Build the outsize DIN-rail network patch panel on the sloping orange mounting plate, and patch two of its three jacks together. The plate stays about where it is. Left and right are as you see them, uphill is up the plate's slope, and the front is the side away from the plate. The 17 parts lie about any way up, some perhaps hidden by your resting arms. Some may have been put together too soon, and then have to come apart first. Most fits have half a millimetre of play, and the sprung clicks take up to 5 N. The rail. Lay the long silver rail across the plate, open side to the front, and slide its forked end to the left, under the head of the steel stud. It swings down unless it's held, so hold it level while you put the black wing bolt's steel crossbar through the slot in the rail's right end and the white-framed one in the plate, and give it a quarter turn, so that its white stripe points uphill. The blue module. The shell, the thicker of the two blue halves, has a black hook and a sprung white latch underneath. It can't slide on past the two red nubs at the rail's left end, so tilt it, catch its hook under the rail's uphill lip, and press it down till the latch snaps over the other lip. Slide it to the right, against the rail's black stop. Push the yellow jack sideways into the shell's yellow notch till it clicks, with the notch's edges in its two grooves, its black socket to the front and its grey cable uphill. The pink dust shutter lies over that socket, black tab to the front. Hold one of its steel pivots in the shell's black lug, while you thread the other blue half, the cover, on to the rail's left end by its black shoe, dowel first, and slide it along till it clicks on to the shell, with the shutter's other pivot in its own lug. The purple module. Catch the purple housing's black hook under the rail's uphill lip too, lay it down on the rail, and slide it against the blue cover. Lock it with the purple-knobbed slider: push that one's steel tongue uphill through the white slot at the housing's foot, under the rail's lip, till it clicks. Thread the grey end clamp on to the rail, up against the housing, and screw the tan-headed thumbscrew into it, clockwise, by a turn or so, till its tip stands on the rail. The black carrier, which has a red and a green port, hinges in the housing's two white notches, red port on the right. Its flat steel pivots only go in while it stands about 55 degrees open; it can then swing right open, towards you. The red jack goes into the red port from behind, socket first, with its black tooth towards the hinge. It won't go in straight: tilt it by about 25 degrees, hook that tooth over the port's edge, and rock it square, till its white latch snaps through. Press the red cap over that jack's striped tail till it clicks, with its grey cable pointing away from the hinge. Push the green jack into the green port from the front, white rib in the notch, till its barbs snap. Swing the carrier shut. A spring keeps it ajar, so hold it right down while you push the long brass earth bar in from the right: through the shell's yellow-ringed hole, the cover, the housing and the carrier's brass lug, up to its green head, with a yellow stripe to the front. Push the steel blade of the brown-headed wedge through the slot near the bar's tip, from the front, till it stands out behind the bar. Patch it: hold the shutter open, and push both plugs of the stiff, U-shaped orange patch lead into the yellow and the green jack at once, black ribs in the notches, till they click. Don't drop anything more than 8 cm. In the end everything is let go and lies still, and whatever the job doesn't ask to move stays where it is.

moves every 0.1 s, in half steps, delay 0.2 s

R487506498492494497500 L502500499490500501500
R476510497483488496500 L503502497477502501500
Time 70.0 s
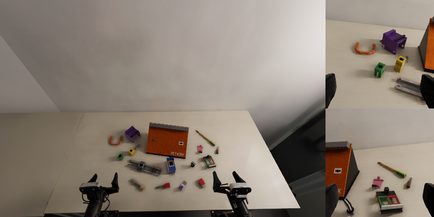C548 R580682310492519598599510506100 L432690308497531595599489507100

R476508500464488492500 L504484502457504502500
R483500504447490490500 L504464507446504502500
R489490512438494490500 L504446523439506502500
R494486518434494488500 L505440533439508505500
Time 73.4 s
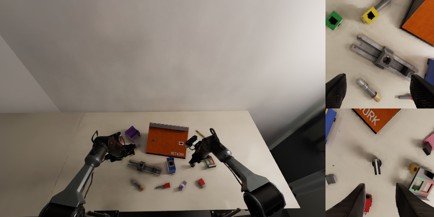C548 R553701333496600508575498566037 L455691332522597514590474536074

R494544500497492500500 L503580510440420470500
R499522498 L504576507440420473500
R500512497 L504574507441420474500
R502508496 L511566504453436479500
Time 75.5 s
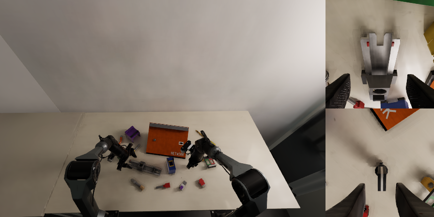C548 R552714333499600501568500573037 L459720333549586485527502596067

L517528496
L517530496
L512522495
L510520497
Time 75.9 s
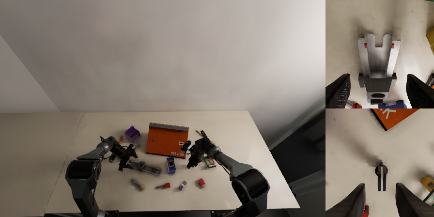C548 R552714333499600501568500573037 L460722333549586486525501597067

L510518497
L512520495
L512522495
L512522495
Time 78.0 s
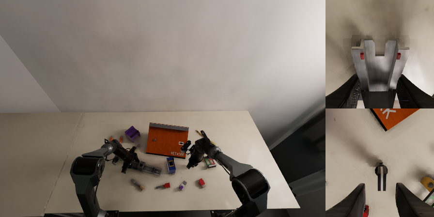C548 R552713333499600501568500573037 L464728332549586485526502596044

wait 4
R501510502
R503518503499502498500
R501528502
R501536502
R503540500
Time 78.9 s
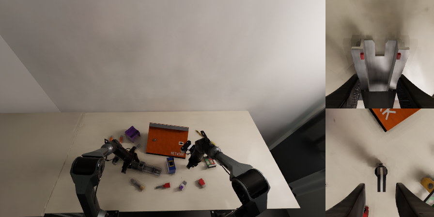C548 R552714333498600502568500573037 L464728332549586485526502596044

R503532500
R503526500
R502526499
R502528499
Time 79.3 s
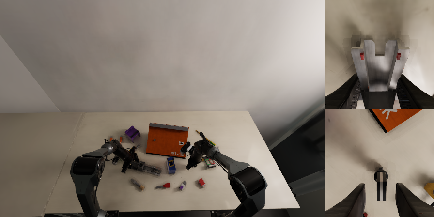C548 R552718333498600502569500573037 L464728332549586485526502596044

R502530499
R502528499
R503524497
R503518497
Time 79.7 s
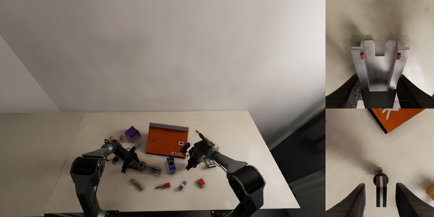C548 R552721333498600502569500573037 L464728332549586485526502596044

R503514497
R502512499
R503512497
R503510497
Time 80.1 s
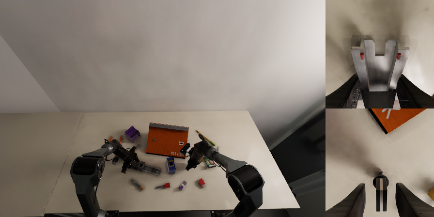C548 R552722333498600502569500573037 L464728332549586485526502596044

R502508499
R502506499
hold
hold
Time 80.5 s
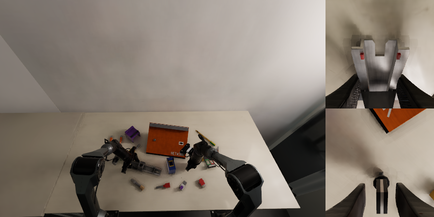C548 R552723333499600501569500573037 L464728332549586485526502596044

hold
hold
R500500500500500500464
R500500500500500500464
R500500500500500500479
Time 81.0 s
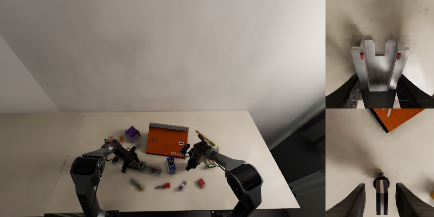C548 R552723333499600501569500572037 L464728332549586485526502596044

R500500500500500500491
R500498500500500500491
R500500500500500500491
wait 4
R500492500 L500490500
R500484500 L499482498
R503466503503496497491 L502458509504500499490
R502446509509492495491 L506434519510502497490
R508426528527476485491 L518398555529504491490
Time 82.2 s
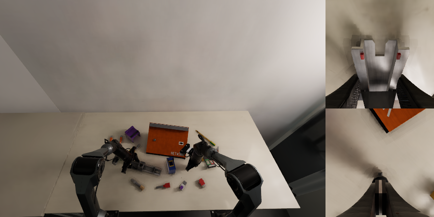C548 R552723333499600501569500572011 L464728332549586485526502596044

R513414546543462473491 L529376586546506487490
R508400564558448466491 L538354602561506482490
R500390577568440463491 L542338607567506480490
R480400578572438467491 L542324598571506478490
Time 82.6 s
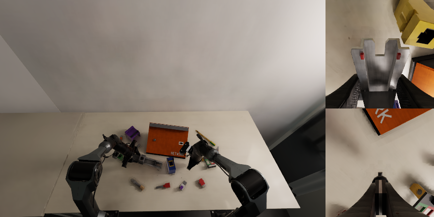C548 R553714336507599514558485580011 L466715341551586498527486595044

R463414574572436473491 L540316592572506480490
R458448552555446482491 L535308578574506481490
R458470534541456489491 L532300568572506483490
R470482518524474498491 L529294549572506483490
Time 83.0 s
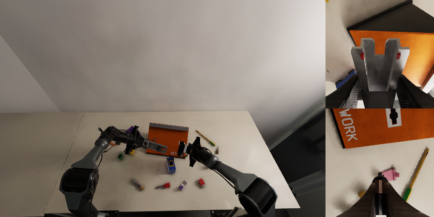C548 R550701348512585551523448582011 L473692356561576524528452583044

R484484509514488501491 L527288538571504484490
R494482505507496502491 L524286519571504484490
R498482504506498500491 L522284507571504484490
R498484504 L524322506561500485490
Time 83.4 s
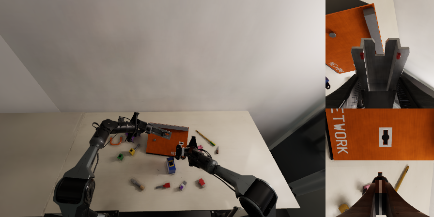C548 R546701351507578562509438578011 L478664365568558545525424560044

R498484504 L528360511549496484490
R498486504 L534454534528486487490
R500490503 L540530555510478487490
R500494503 L538596560495472494490
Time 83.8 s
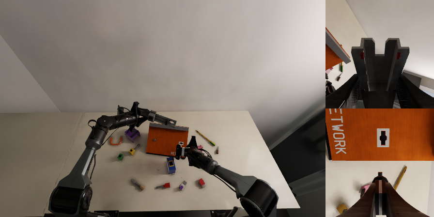C548 R546700351506578563508437577011 L483642368572538558519409536044

L532642559483470502490
L522658541481470511490
L518658527480472517490
L526648499476478515490
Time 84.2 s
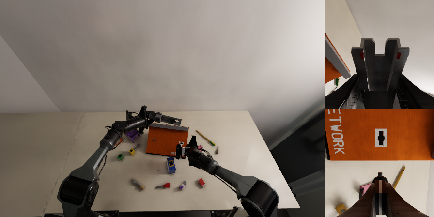C548 R546699351506577563508436577011 L490660376565540565513410543044

L536642480472486511490
L556628452463492500490
L570620434455496491490
L567602440459496486490
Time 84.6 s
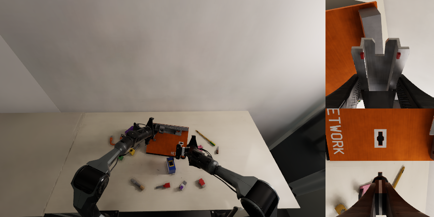C548 R546699351506577564508436576011 L495685375554555564516419556044

L556588455464496486490
L533558483478496490490
L515532505489496494490
L508504512
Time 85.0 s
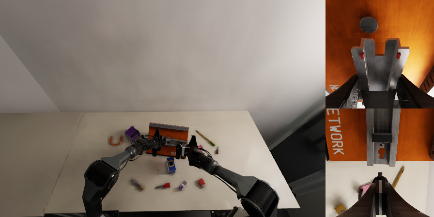C548 R546699351506577564508436576011 L505706364555567550513434574044

L506488513
L506488510
L503486510
L502486509
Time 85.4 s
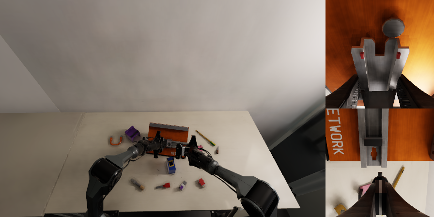C548 R546699351506577564508436576011 L507712364555569547510439579044

L501486510
L502488509
L501488507
L500490506
L500492503
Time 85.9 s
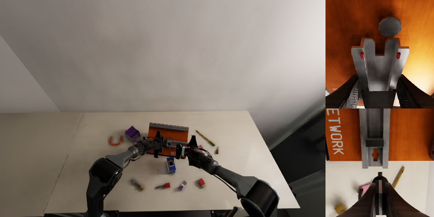C548 R546699351506577564508436576011 L507711364555569547510438578044

L500494500
L502496499
L500496500
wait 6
L501496502
L503494503503500497490
L502498506
L502502506
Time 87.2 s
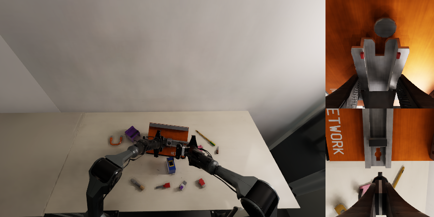C548 R546699351506577564508436576011 L507711365556568547510438578044

L501506504
L500508503
L498508501
L498510501
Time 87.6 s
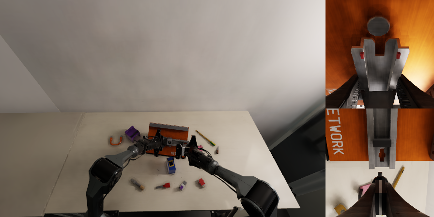C548 R546699351506577564508436576011 L508710366556567549509437577044

L496510501
L491510502
L489510502
L487510500
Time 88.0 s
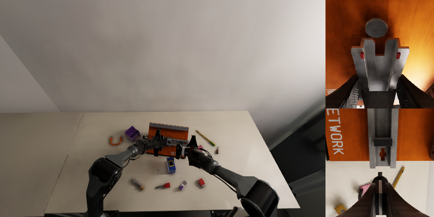C548 R546699351506577564508436576011 L507710366557566549509436577044

L483512499
L479512500
L480514501
L480514501
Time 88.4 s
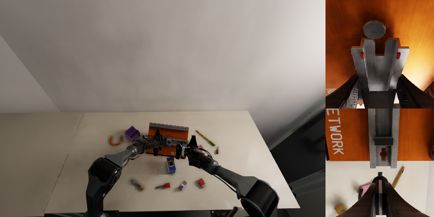C548 R546699351506577564508436576011 L507709366558566548509436576044

L480514501495496504490
L480514501497496505490
L481514503497496505490
L481512503498496504490
